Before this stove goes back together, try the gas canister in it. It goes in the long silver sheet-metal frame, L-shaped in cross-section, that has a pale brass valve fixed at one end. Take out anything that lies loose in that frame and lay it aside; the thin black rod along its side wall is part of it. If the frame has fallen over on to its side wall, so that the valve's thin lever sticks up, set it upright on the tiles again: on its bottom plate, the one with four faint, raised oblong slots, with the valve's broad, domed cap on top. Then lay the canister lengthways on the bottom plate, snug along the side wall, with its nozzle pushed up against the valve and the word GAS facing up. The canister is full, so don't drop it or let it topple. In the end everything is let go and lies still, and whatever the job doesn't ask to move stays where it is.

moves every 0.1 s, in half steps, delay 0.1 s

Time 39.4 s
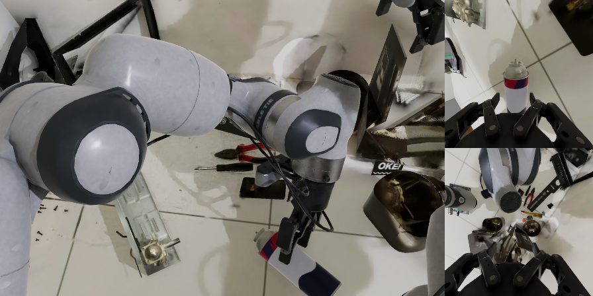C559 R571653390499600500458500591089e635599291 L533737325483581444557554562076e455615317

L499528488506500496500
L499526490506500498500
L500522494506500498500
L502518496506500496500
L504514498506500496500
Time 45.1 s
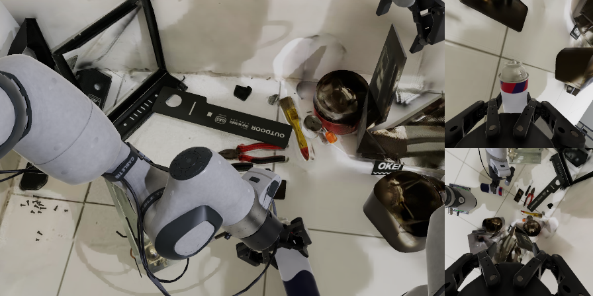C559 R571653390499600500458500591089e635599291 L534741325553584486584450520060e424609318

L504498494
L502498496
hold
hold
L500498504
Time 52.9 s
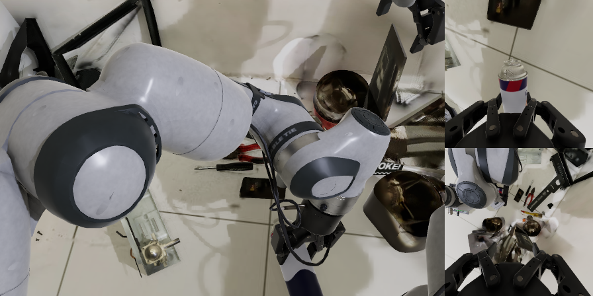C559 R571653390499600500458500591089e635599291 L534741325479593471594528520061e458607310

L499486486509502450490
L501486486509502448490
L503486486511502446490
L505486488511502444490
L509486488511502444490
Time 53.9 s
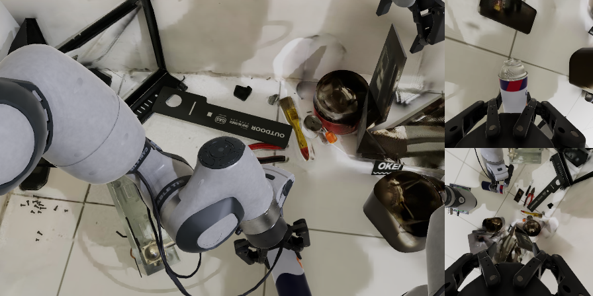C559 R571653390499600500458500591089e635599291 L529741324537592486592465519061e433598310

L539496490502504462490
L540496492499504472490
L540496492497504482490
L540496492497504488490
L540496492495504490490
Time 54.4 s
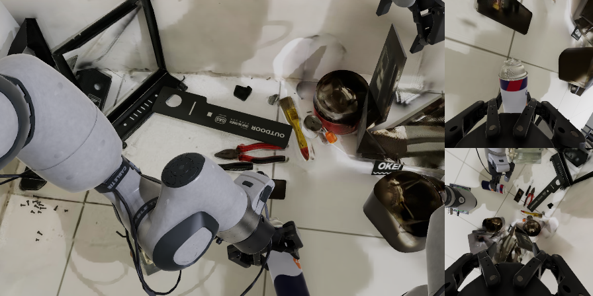C559 R571653390499600500458500591089e635599291 L529741324550586489586452517060e427603314

L538496492495504490490
L536498494495502490490
L530498498496502492490
L520498499496500494490
L510498501
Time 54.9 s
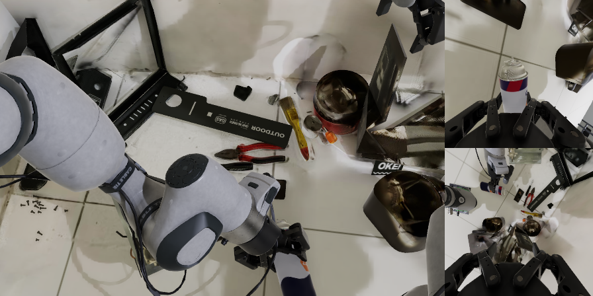C559 R571653390499600500458500591089e635599291 L533741323553584487584448516060e426606316

hold
L496498502
L494498502
L494498502
L494498500
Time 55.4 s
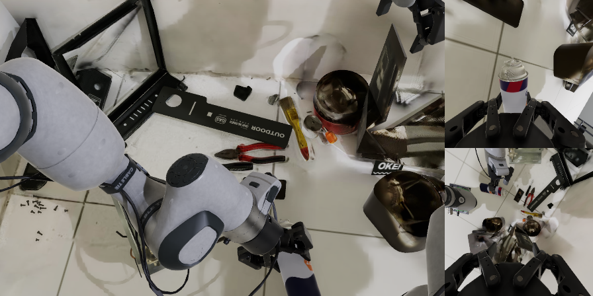C559 R571653390499600500458500591089e635599291 L535741323555582487583447517060e425608318

L496498500
L496498500
L496498500
L496498500
L496498500
L496498500502500502514
L496498500502500502513
L496498500500500502513
L496500498500500502508
L496502496
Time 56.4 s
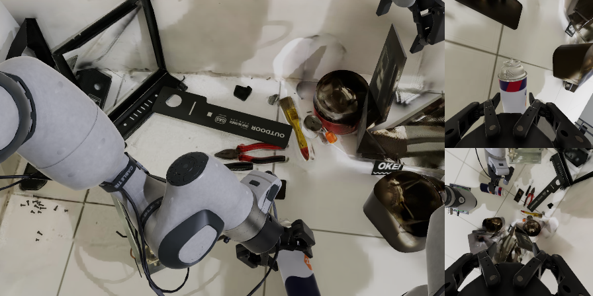C559 R571653390499600500458500591089e635599291 L535741324555583487583447516073e425607317

L496504496
L496504496
L498504498
hold
hold
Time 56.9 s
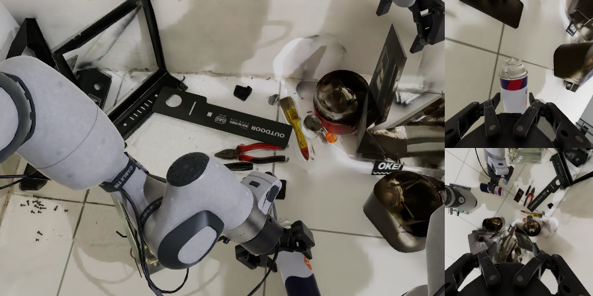C559 R571653390499600500458500591089e635599291 L534741323554583487584448516074e426606316

hold
L498500502495498516500
L498498502490498532500
L502492504488498543500
L506486508489500550500
L506486508491500554500
L506486508493500554500
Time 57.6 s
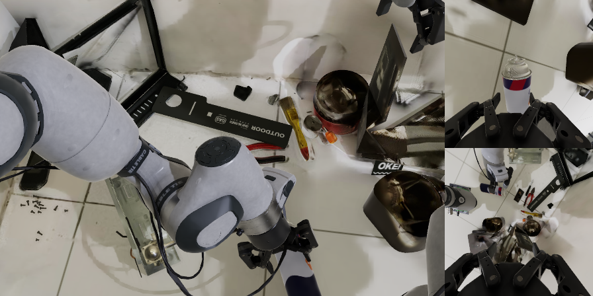C559 R571653390499600500458500591089e635599291 L533741322537591480592467520074e431602313

L507490510493500554500
L507494512491500554500
L509500513491500550500
L511504511490498546500
L512510509490498542500
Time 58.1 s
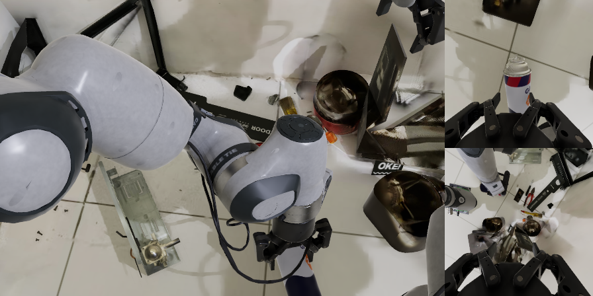C559 R571653390499600500458500591089e635599291 L532739322503597475598502520074e446597306

L512516507488498539500
L514524505486498537500
L514530503484498535500
L512536501484500535500
L510540501484500535500
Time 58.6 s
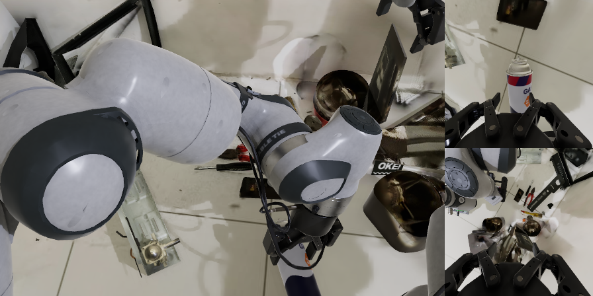C559 R571653390499600500458500591089e635599291 L531736323478593472594528521074e457601306

L510540501487500525500
L510540503491500514500
L510536505494500506500
L504530506494502504500
L502524506
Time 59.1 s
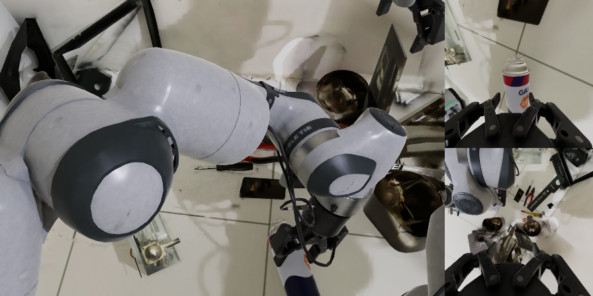C559 R571653390499600500458500591089e635599291 L532738322467589468589540521074e464608308

L504524504
L504524502
L504520502
L502512502
hold
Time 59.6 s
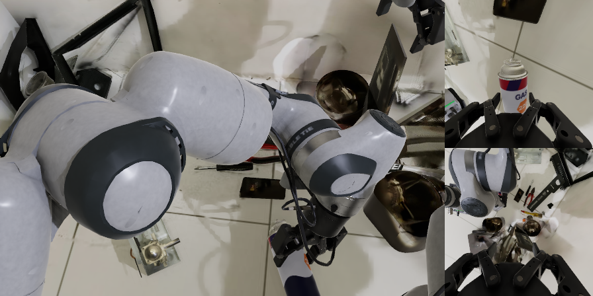C559 R571653390499600500458500591089e635599291 L533742323466588466588542520074e465611309

L500496504
L498492502
L498494502
L496494500
L496494498
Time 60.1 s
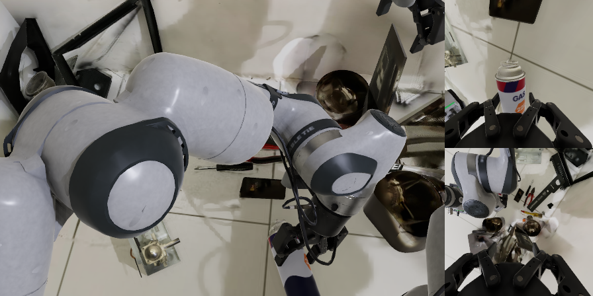C559 R571653390499600500458500591089e635599291 L533742323466588466589542519074e466612310

L496494498
L496496498
L496496498
L496496498
L496496498
L496498496
L496500496
L496500496
hold
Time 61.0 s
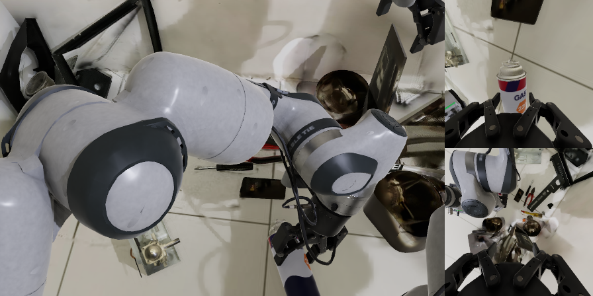C559 R571653390499600500458500591089e635599291 L533741323465588466589542518074e466612309

hold
hold
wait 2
L500500502497494514500
L498498504495488528500
L502500504495490526500
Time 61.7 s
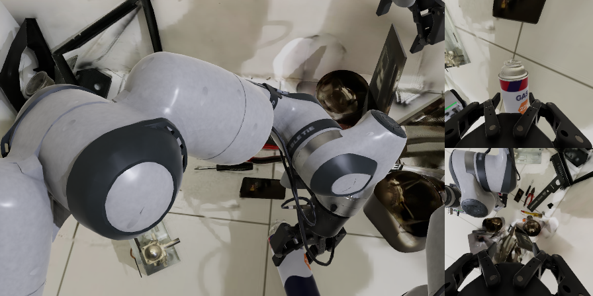C559 R571653390499600500458500591089e635599291 L531741323463587466588545518074e466612309

L516506501495490518500
L522512495495492510460
L518512493496492506460
L514512495496492504460
L512510495496492504460
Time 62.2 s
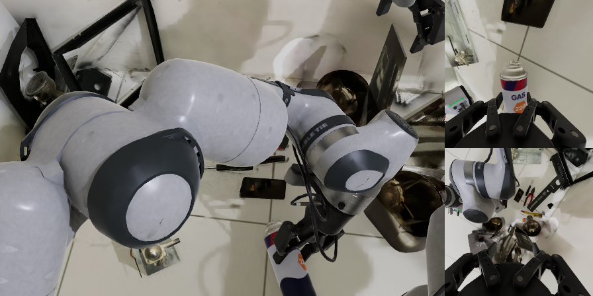C559 R571653390499600500458500591089e635599291 L531740324456583466583552520061e470614309

L512510497496494502460
L510510497496496500460
L510510497498498500460
L508510496
L508510496
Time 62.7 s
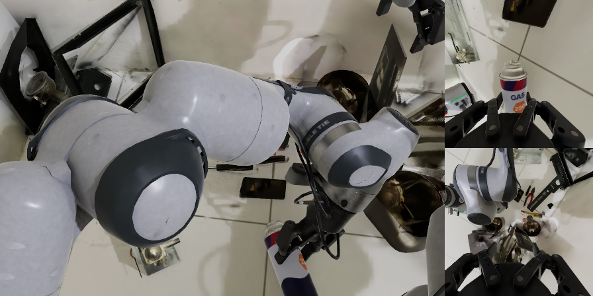C559 R571653390499600500458500591089e635599291 L531740324456582463581554521060e471617309

L506510496
L506510496
L504480496
L504450498
L498414502
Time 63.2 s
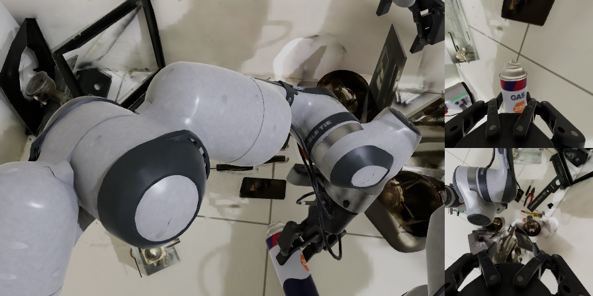C559 R571653390499600500458500591089e635599291 L532740323456581462581554521060e471617309

L492378508500504496490
L473370517496520494490
L457374522493536488490
L443396527487546485490
L431418524485552483490
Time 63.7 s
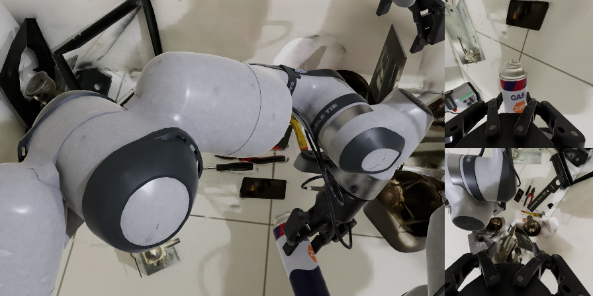C559 R571653390499600500458500591089e635599291 L534728325457582463585550514060e469612307

L423436524485556485490
L419444526485558485490
L416448528487560485490
L416448530489560483490
L418448532489562485490
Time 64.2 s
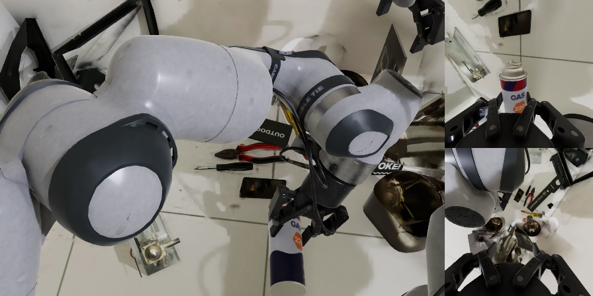C559 R571653390499600500458500591089e635599291 L527722329457583464590539483060e463606307

L418448532491562485490
L420452532491562485490
L422454532491562485490
L422458532491562485490
L424460534493562486490
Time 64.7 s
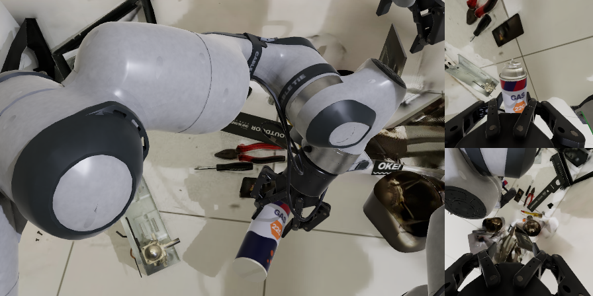C559 R571653390499600500458500591089e635599291 L519718334456584468583525451060e457602306

L424462534493562486490
L424464534493564488490
L424466532491564487490
L424468532491564489490
L424470532491564489490
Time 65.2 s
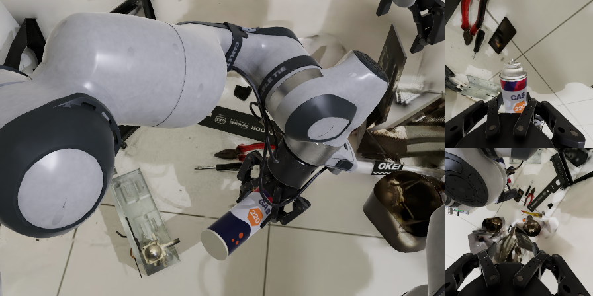C559 R571653390499600500458500591089e635599291 L511715339455585474564510424060e452598305

L424472532492564492490
L424474532492564492490
L424476532492564494490
L422478532490564493490
L422478532490564493490
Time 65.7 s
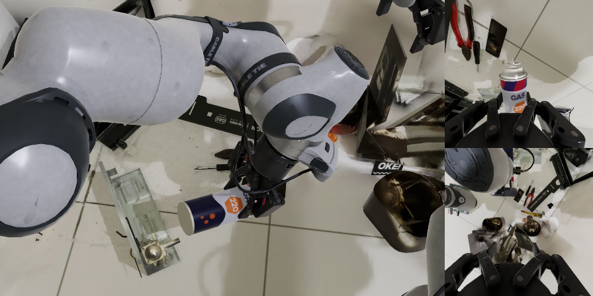C559 R571653390499600500458500591089e635599291 L503715344455587479536497407060e447595303

L422480532490564495490
L422482532492564496490
L424484532492564498490
L424484530492564500490
L424486530490566499490
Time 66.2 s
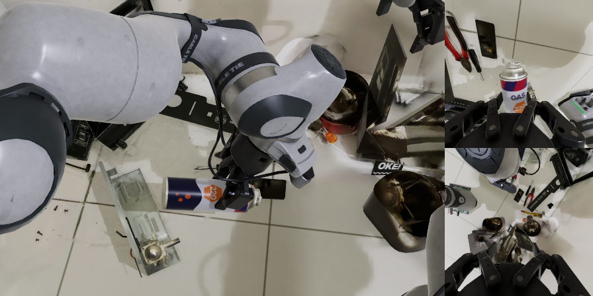C559 R571653390499600500458500591089e635599291 L495716349455588484504484401060e442593302

L424488528490566499490
L424490530490566499490
L424490530490564501490
L424492530492564502490
L424492528492566502490
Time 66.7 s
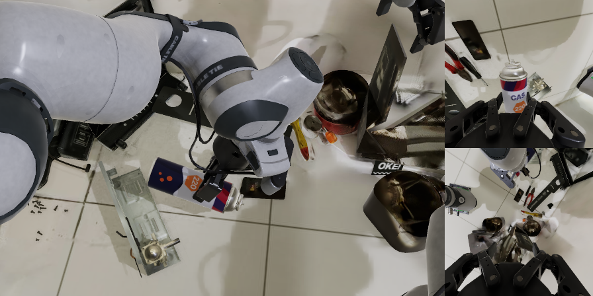C559 R571653390499600500458500591089e635599291 L487719354455589490470474408060e438592302

L426492528490566503490
L425492526490566505490
L426494528490566507490
L428496528490566507490
L431496526492562508490
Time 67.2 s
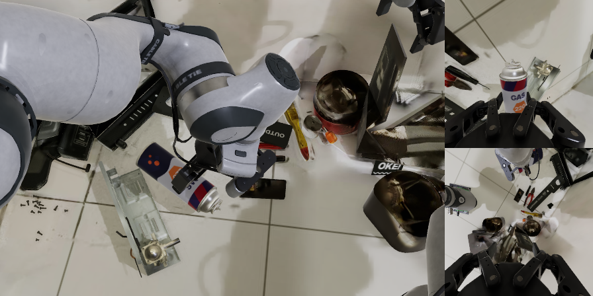C559 R571653390499600500458500591089e635599291 L479723359454589496441466427060e434591302

L437494523492556508490
L441494519494550506490
L453488514498538506490
L457488514500532506490
L459486514502530506490
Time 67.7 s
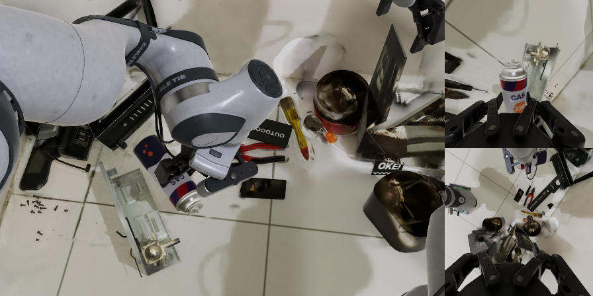C559 R571653390499600500458500591089e635599291 L473726363454589500425461447060e431591302

L459486514502532506490
L457488514500532506490
L455490514500532506490
L457488514502528506490
L461486510504522506490
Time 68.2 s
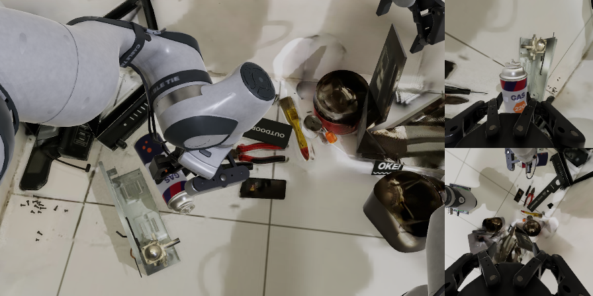C559 R571653390499600500458500591089e635599291 L471727364454589502419460457060e430591302

L468484506504518506490
L470482504506516506490
L472480505506514506490
L474480503506510506490
L480478501506508506490
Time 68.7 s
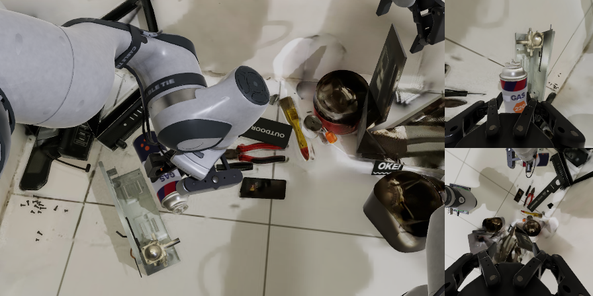C559 R571653390499600500458500591089e635599291 L468728365454589505417459463060e429591302

L488480501504504504490
L496486500
L502494500
hold
L504506500
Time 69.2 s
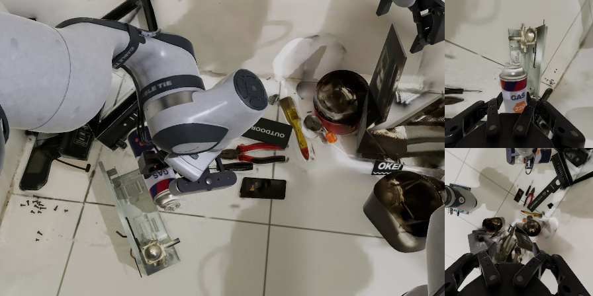C559 R571653390499600500458500591089e635599291 L466724365452587509417457464060e430588299

L504506500
L504506500
L504506500
L504506500
L504506500
L504506500
L504504500
L504502502
L504500502
hold
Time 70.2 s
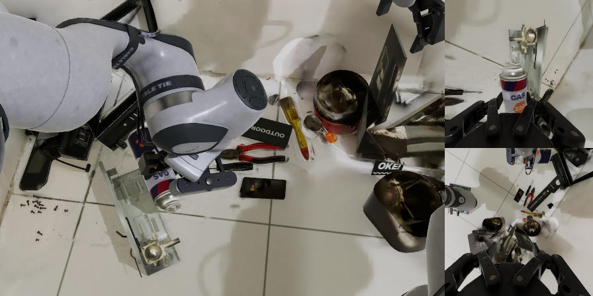C559 R571653390499600500458500591089e635599291 L466725365452587508417458464060e429589299

hold
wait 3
L475512485496502508490
L451526473491504516490
L444530469489504519490
L436538465489506521490
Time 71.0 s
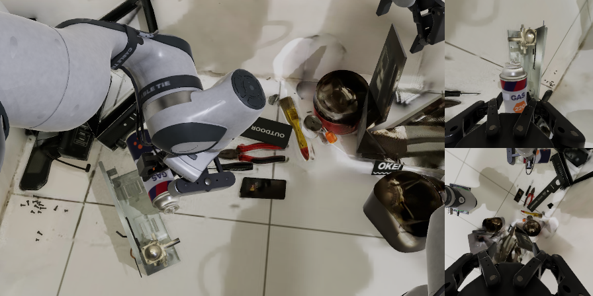C559 R571653390499600500458500591089e635599291 L464727364451587505418455464060e429589300

L440538469491508522490
L453530480493510520490
L467526484497510516490
L479524487501508512490
L485524487504508508490
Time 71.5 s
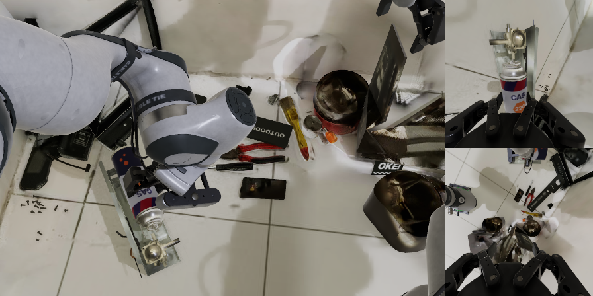C559 R571653390499600500458500591089e635599291 L456733358445583499421447469060e428592304

L487524485504506508490
L489518489506504506490
L493514490506504506490
L495512490506504506490
L494508494508504506490
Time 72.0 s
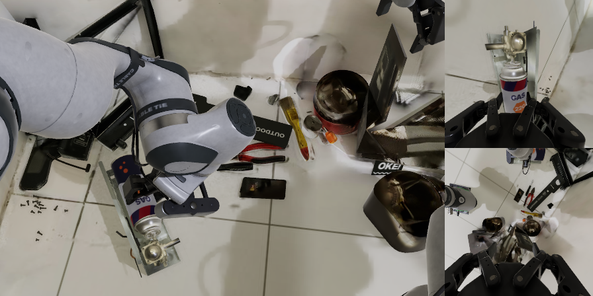C559 R571653390499600500458500591089e635599291 L456737356444583499421446470060e429594305

L494506492508504506490
L494504492508504504490
L496504492508504504490
L496504492508504504490
L498506494508504504490
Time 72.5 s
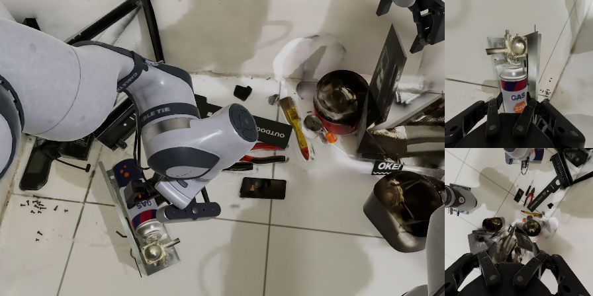C559 R571653390499600500458500591089e635599291 L456738354443582499422445470060e429594306

L498506494508504504490
L498506496506504504490
L496506496506504504490
L496506496506504504490
L494504498506504504490
